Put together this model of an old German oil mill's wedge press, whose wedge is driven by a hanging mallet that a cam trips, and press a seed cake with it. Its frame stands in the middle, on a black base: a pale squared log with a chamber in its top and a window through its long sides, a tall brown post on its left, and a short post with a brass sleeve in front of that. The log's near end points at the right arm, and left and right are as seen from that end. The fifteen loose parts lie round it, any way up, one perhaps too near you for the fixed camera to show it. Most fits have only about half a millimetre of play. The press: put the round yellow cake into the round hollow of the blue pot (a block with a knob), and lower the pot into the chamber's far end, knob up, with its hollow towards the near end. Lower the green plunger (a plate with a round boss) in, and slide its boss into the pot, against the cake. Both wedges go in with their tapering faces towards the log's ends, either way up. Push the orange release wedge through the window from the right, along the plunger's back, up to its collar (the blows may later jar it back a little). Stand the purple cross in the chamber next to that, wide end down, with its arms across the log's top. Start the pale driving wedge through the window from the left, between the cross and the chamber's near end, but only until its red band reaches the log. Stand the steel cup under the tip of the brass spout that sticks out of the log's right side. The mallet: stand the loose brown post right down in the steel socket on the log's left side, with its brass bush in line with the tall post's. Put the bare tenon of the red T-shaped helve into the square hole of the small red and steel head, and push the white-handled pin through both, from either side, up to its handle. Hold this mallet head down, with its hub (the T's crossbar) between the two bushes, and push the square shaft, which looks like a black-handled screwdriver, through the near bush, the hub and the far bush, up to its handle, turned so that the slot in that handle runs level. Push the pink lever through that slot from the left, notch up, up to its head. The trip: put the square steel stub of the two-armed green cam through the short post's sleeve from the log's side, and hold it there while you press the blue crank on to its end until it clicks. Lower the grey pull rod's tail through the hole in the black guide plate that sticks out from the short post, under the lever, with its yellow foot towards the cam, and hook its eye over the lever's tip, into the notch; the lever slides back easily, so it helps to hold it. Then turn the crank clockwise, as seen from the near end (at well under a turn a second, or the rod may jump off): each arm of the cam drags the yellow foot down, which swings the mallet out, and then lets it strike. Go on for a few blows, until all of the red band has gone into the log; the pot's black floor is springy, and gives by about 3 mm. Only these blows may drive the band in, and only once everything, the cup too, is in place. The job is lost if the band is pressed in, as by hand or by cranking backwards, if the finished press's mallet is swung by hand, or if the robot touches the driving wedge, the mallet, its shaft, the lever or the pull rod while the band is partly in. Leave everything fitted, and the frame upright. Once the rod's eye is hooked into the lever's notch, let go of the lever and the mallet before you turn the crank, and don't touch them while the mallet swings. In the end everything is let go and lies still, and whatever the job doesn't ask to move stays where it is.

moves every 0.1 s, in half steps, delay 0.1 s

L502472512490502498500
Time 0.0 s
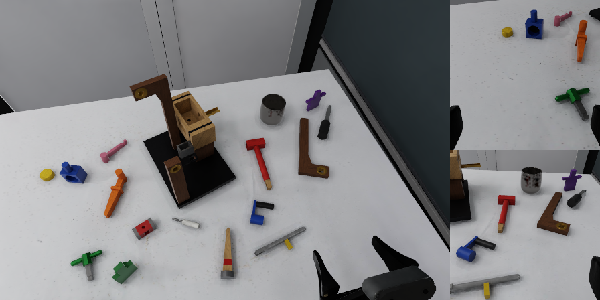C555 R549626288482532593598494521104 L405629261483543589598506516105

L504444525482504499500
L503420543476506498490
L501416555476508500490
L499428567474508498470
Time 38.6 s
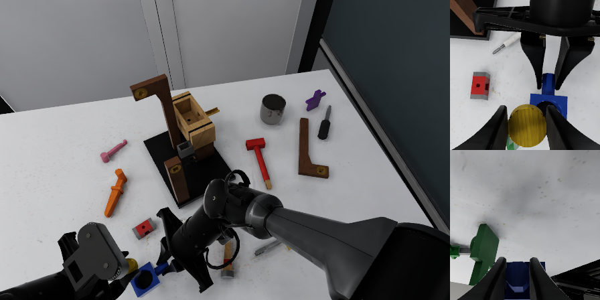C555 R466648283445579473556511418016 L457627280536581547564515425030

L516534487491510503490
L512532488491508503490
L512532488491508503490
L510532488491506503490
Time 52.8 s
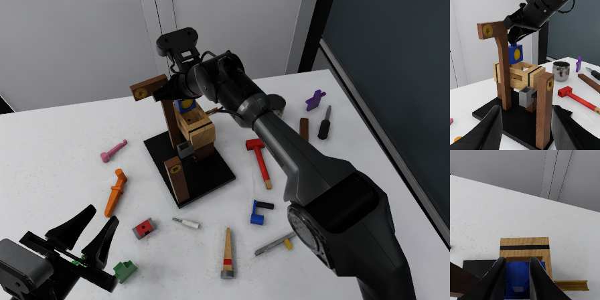C555 R472613375463567565587499550016 L448609295539505592592498461039

R497492506
R497494504
R497494504
R497494504
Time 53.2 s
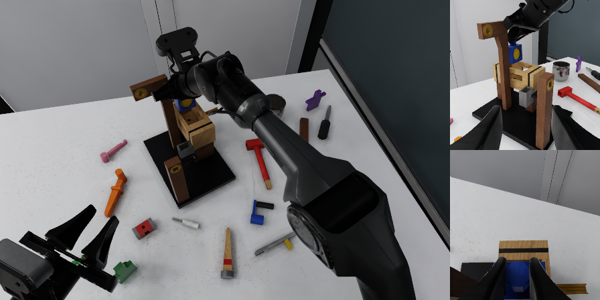C555 R472612375463566566587498550016 L448609295539505592592498461039

R500496502
hold
hold
hold
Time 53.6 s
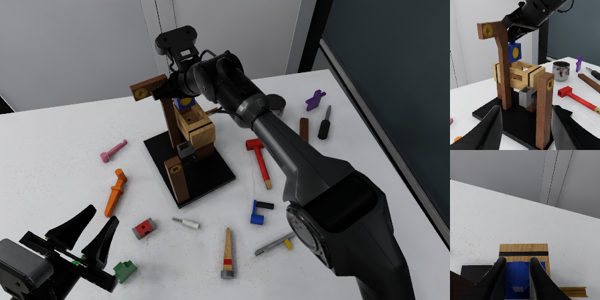C555 R472612376463565566586498550016 L448609295539505592592498461039

R502506500
R502510502
R504514503498500502490
R506518503
R506520503
R506516503
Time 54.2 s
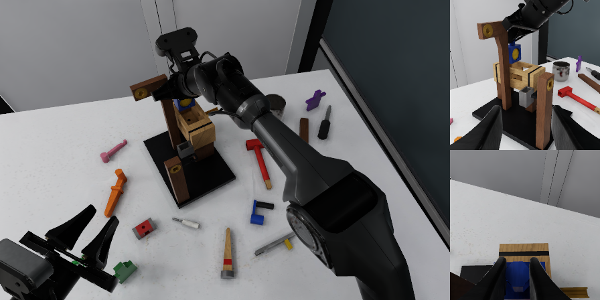C555 R472613376463565566586499550016 L448609295539505592592498461039

R506512503
R506510503
R506510503
R506512503
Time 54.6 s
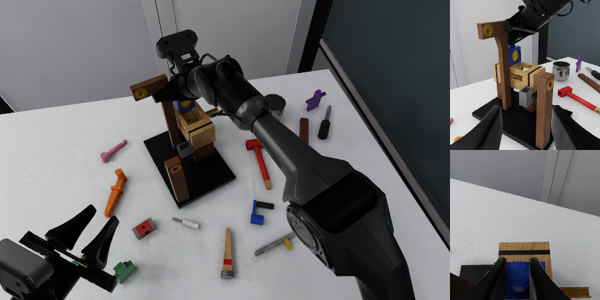C555 R471614376462565566586499550016 L448609295539505592592498461039

R506512503
R506514503
R506516501
R506518501
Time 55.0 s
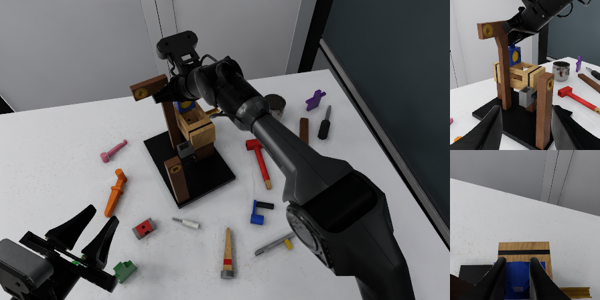C555 R471615376462565566586499550016 L448609295539505592592498461039

R504516501
R504512501
R506512499
R506510499
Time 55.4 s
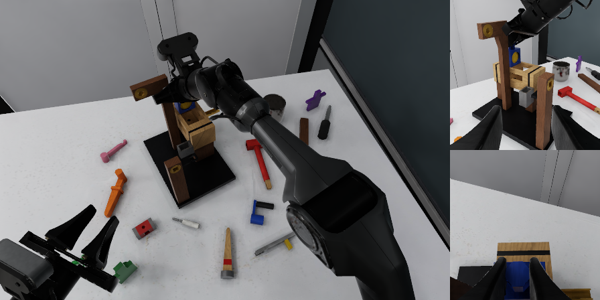C555 R471615376462564567587499550016 L448609295539505592592498461039

R506512499
R506512499
R506510499
R504510499
R504510499
R504510499
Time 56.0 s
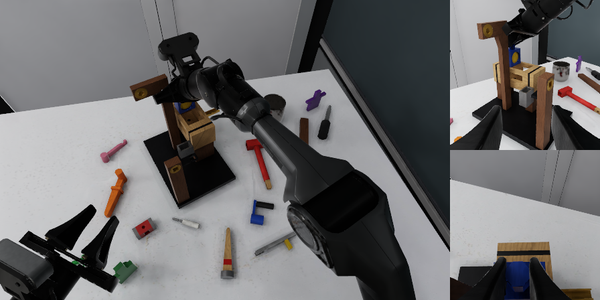C555 R472615376462564567587500550016 L448609295539505592592498461039

R504508499
R504508499
R504508499
R502508498
R502508498
R502508498
R502506498
R502506498
R502506498
R502506498
R502506498
R502506498
R500506498
R500504500
R500504500
R500500500
R502496500
R502492500
R504490501
R504486501
R504484501
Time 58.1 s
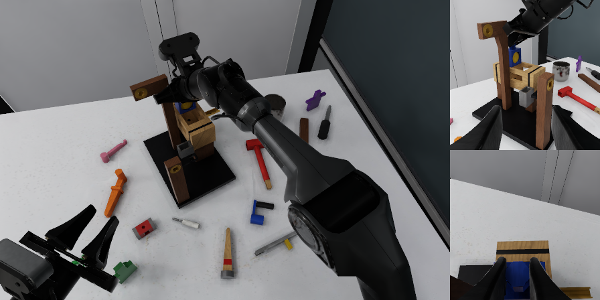C555 R473616376463566565587500550016 L448609295539505592592498461039

R497476504505500505490
R494462511511500508490
R492460513511502508490
R492458513512502510490
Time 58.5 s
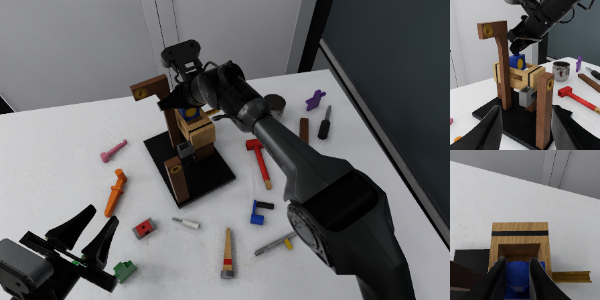C555 R474620374465570562586499551016 L448609295539505592592498461039

R492458513512502510490
R492458513512502510490
R492456513512502510490
R491456515514502511490
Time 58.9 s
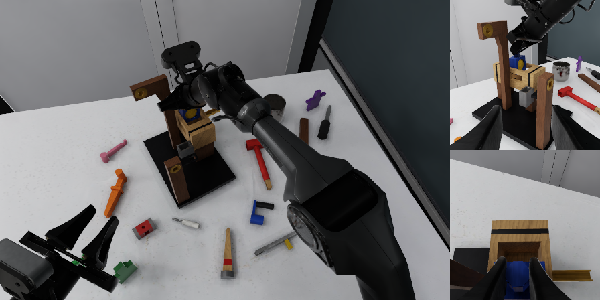C555 R474621374465571561586499551016 L448609295539505592592498461039

R491456515514502511490
R492460513513500508490
R492466511511500508490
R495474507507500505490
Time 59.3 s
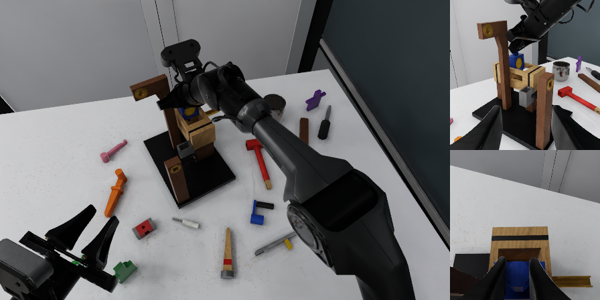C555 R473620375464568563586499550016 L448609295539505592592498461039

R495478505505500505490
R495482503505500505490
R495484503506500503490
R495486503
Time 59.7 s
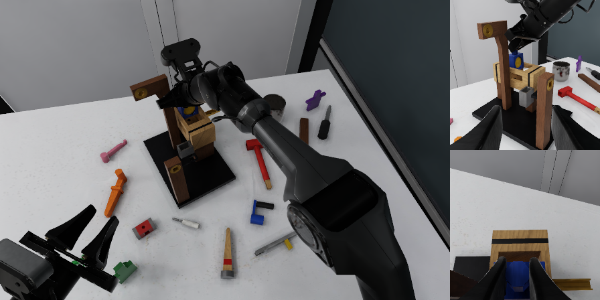C555 R473619375463567564586499550016 L448609295539505592592498461039

R495486503
R495486503
R495486503
R496486501
R496486501
R496486501
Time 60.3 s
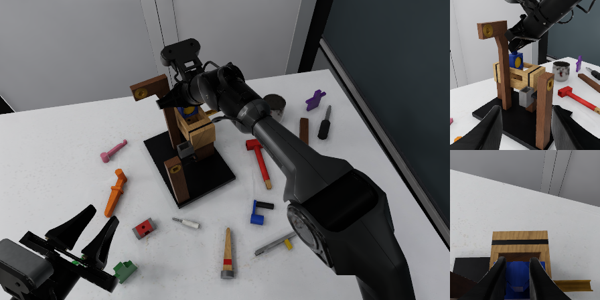C555 R473619376463567565586499550016 L448609295539505592592498461039

R498488502
R498490500
R498490500
R498492500
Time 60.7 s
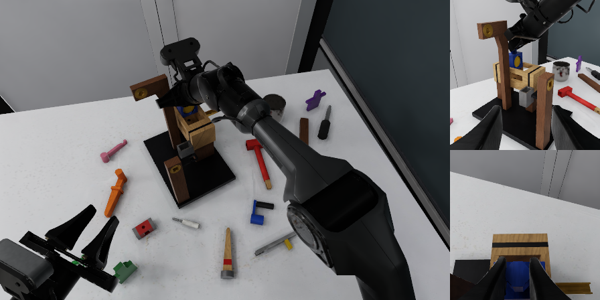C555 R473618376463566565586499550016 L448609295539505592592498461039

R498496500
hold
hold
hold
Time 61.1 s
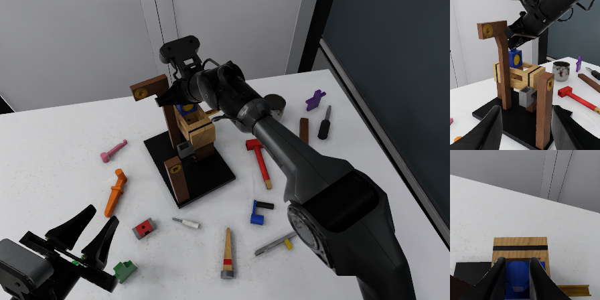C555 R472617376463565566586499550016 L448609295539505592592498461039

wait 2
R500518500
R500530500
R498534500
R498536500
R498534498
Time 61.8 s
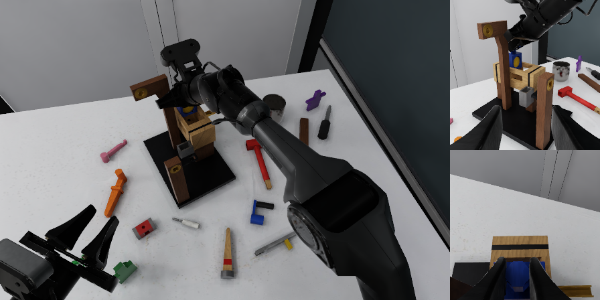C555 R472619376462565566586499550016 L448609295539505592592498461039

R498536498
R498536498
R498532498
R498532498
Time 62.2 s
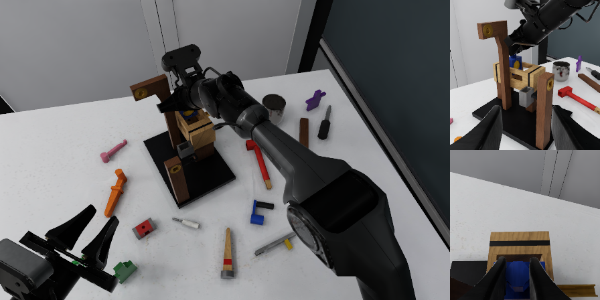C555 R472622376462564567587499550016 L448609295539505592592498461039

R498534498
R498532498
R498528498
R498526498
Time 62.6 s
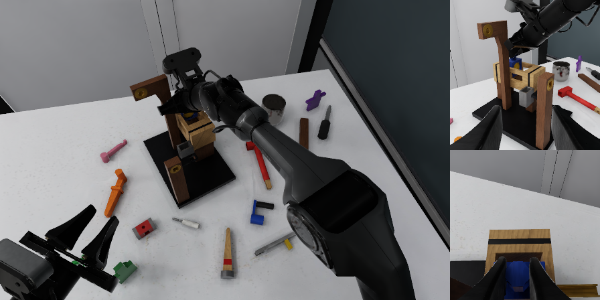C555 R472623376462564567587499550016 L448609295539505592592498461039

R498526498
R498522498
R498514498
R500504498
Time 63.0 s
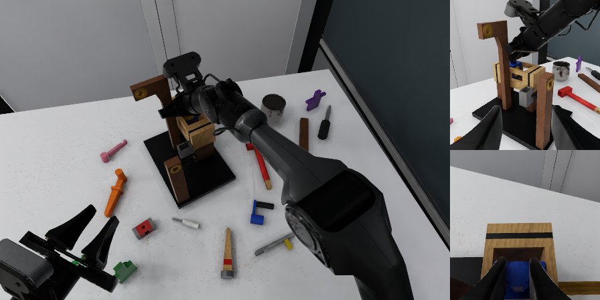C555 R472626376463565566587499550016 L448609295539505592592498461039

hold
hold
R498500498498500500514
R498500498498500500512
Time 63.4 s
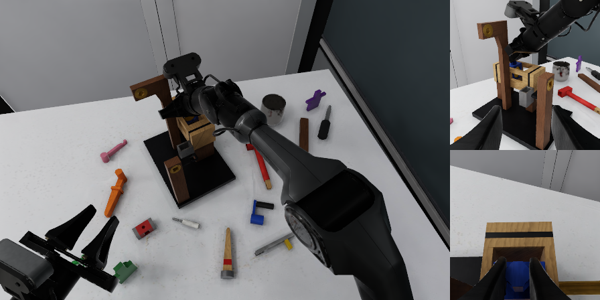C555 R472627376463565566587499550016 L448609295539505592592498461039

R500500498498500500509
hold
hold
hold
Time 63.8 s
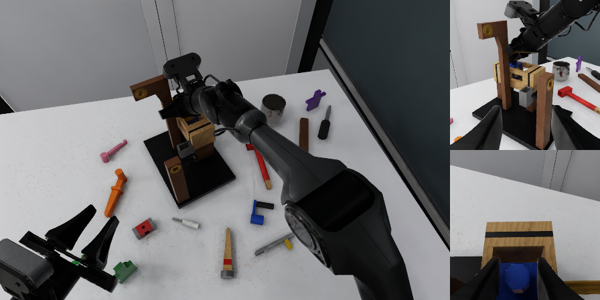C555 R472627376463566566587499550026 L448609295539505592592498461039

R504484490 L471496491494494501500
R510470479 L443492480488486502500
R509472481 L448492481490488500500
R515464470502500502500 L445498475489486502500
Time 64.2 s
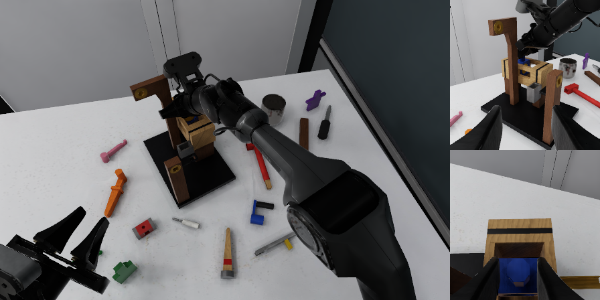C555 R473625375463566565587499550026 L443608294534509593594497466039

R519460461 L436498469489482502500
R519466463 L440496472491484503500
R501460460507492505505 L436504469489480504500
R486462451509488508505 L431506462489476504500
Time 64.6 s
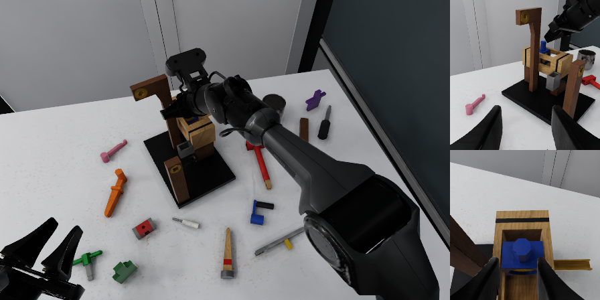C555 R476619369463566565586499550027 L433608290525515595597497475039

R478466450511484508500 L431506462489476504500
R463462445514480511505 L454506474493484503500
R453460443518478513505 L476502488498492502500
R452462447518478515500 L493494495
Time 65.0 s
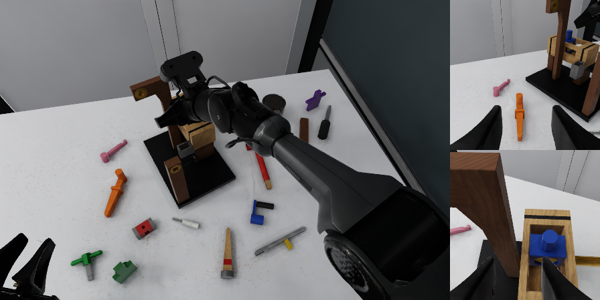C555 R472614360454562564581501558034 L424609285514521597599497486039

R457466444522482514500 L496492497
R462468439527488511500 L496492497
R469480430527494507500 L496494497
R472490424526496502500 L498496500
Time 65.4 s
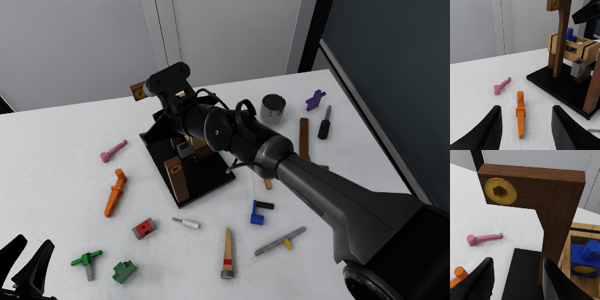C555 R464609349443551564575500567035 L424610284514521597599498486039

R484494449518498499500 L498496500
R484500451514498498500
R481504444512496498500
R478508435512494498500
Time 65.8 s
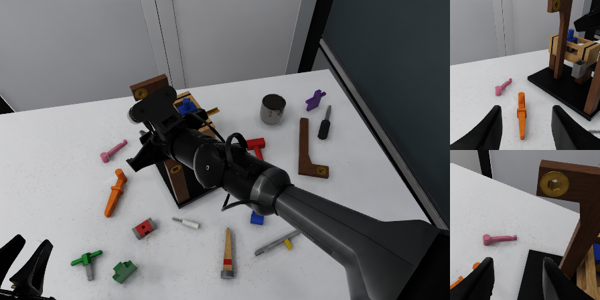C555 R459609339441545567572494569035 L423609284514521597599498486039

R474512429510492500500
R474514427508494501500
R472514424508492501500
R482508450506496501500
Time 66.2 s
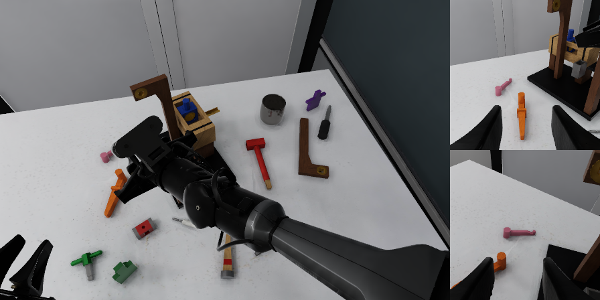C555 R454612326437543565569491572035 L423609284514521597599498486039

R486512451504498501500
R487518445500500500500
R483526430498498500500
R490518452
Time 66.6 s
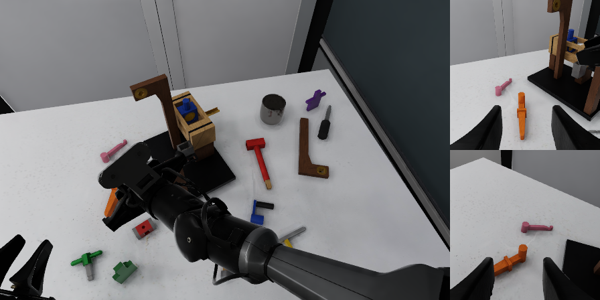C555 R450615316435543563566491574035 L423609284514521597599498486039

R496522453498502498500
R499528447494504497500
R497538435493504495500
R500530453495504495500
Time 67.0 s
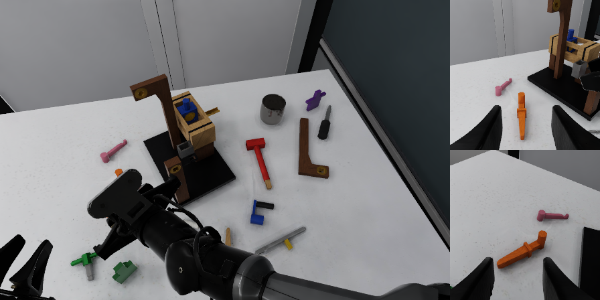C555 R448619306435546561566493575035 L423609284514521597599498486039

R503532456493504495500
R506540450491506492500
R506550438488506490500
R507538457491504492500
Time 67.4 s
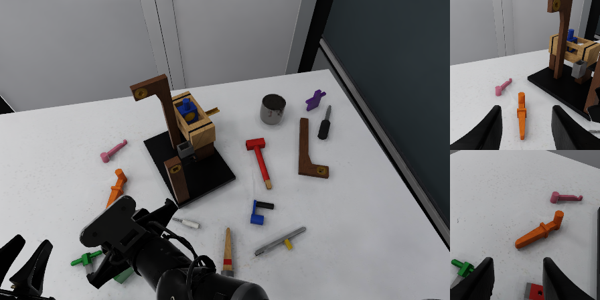C555 R447625296437551559567496574035 L423609284514521597599498486039

R510540455491504492500
R510546451491504490500
R509550445490504490500
R510546455491502490500
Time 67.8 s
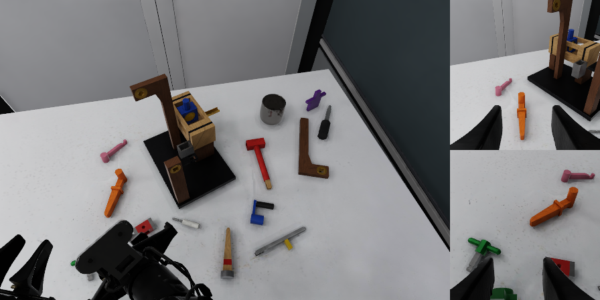C555 R447630287439556557567499574035 L423609284514521597599498486039

R509546471493502491500
R507546485497504491500
R506544489497504493500
R506540491497504493500
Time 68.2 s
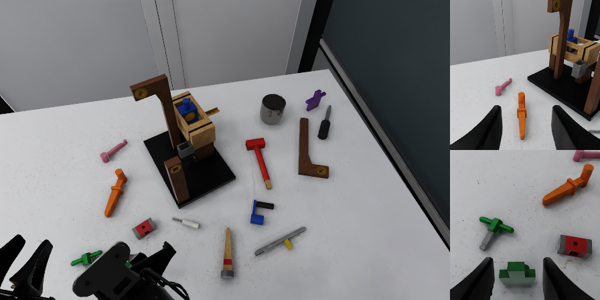C555 R447636281441560554567499574035 L423609284514521597599498486039

R507534493
R505528497
R507526497
R505526497501500496500
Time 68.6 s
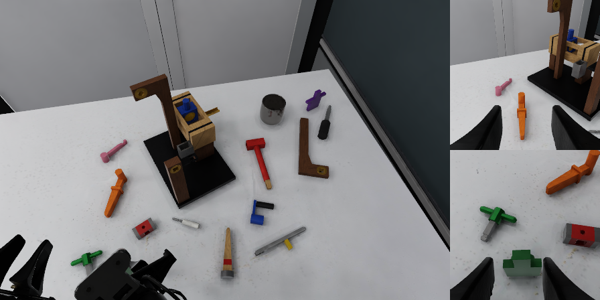C555 R447640279443562553568500573035 L423609284514521597599498486039

R505526497
R507522497
R506518499
R508514501
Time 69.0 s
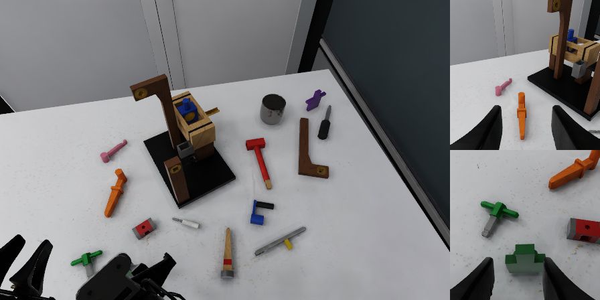C555 R447642278443562553568500573035 L423609284514521597599498486039

R508512503
R508510503
R508510503
R506508503
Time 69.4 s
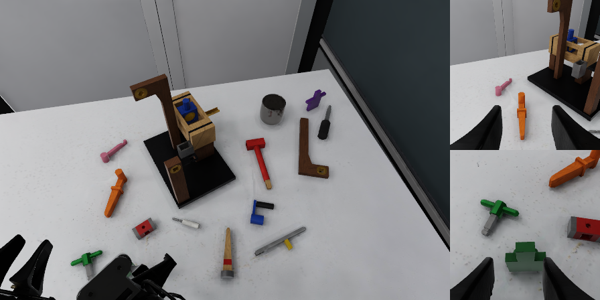C555 R447643278443563553568500573035 L423609284514521597599498486039

R504504503
hold
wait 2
R492508509
R485516516
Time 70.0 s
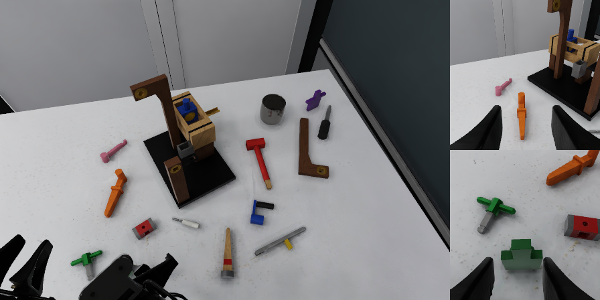C555 R448644279444563554568498573035 L423609284514521597599498486039

R485514516
R483510517498498502500
R481506517
R481508517
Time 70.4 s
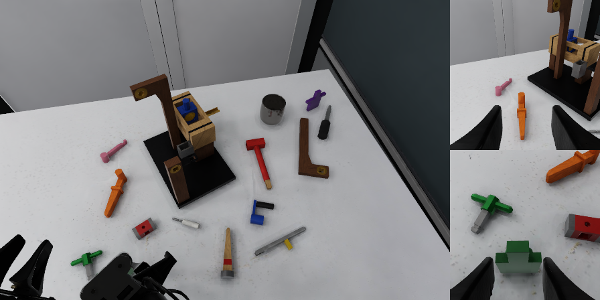C555 R447647281444563554568497573035 L423609284514521597599498486039

R484506511
R484504509
R484504509
R486502508
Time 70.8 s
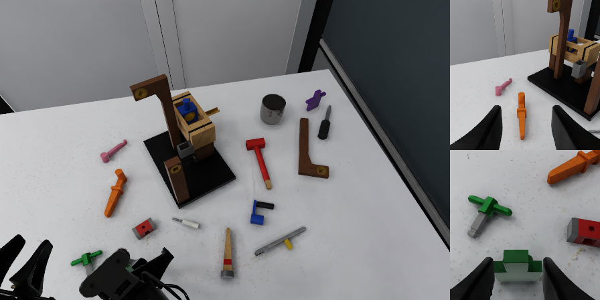C555 R445649282444563553567497574035 L423609284514521597599498486039

R486502510
R486504510
R486502508
R489500504
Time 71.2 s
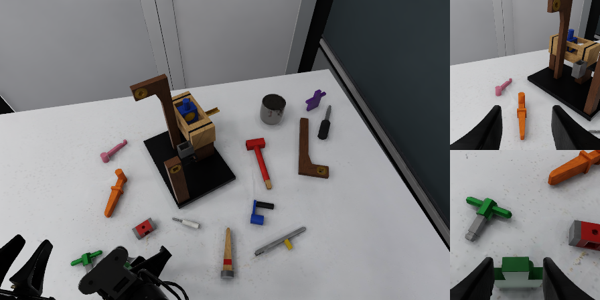C555 R444651284444563553567497574035 L423609284514521597599498486039

R491496503
R493494503
R493494503
R496496501
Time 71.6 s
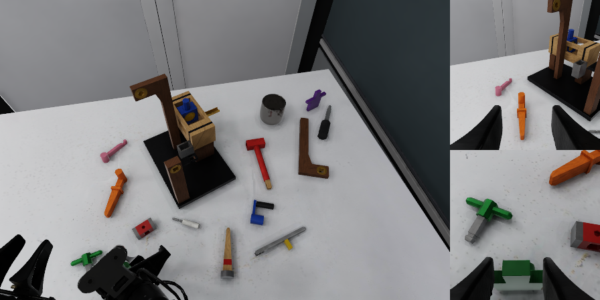C555 R443651284444563553567498574035 L423609284514521597599498486039

R498496502
hold
hold
hold
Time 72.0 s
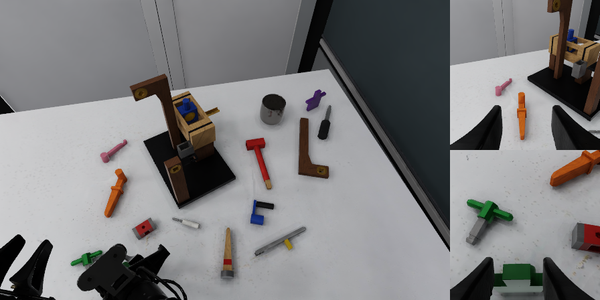C555 R443651284444564552567499574035 L423609284514521597599498486039

hold
R498498500502500500465
R500498500502500500465
R500500500502500500480
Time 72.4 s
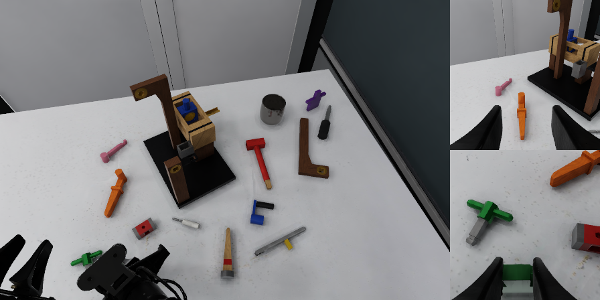C555 R443650284443564552567499574019 L423609284514521597599498486039

R500500500502500500483
R500500500502500500483
R500500500500500500483
R503458509502502500490
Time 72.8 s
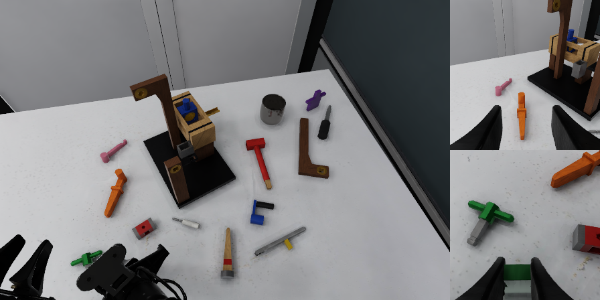C555 R442650284443563552567499574018 L423609284514521597599498486039

R503416519504502503490
R500388547508502512490
R498382571511500518490
R505394590513498520490
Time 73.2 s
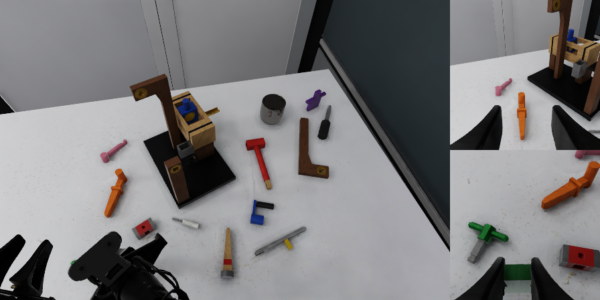C555 R442639289442560555568498573018 L423609284514521597599498486039

R510404595517496519490
R520412599517496517490
R528416600518496515490
R534428589513498508490
